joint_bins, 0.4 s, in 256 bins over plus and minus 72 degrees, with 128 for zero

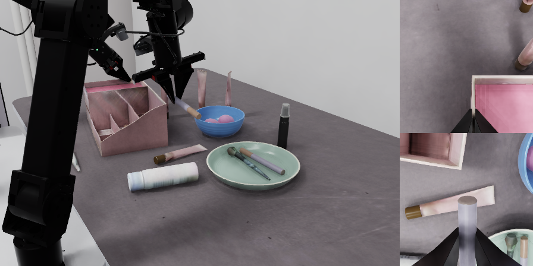R joints 33 112 105 -70 4 -54, 362 -89 142, 19 7 -98, 98 -7 19, 13. L joints -12 86 54 -18 1 0, 383 223 111, 63 -13 -77, -21 -98 0, 2. Camera -55 -793 415, 52 75 -40, 82 -57 0

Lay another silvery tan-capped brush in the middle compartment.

154 124 120 149 132 166 0 128 128 128 128 128 128 0
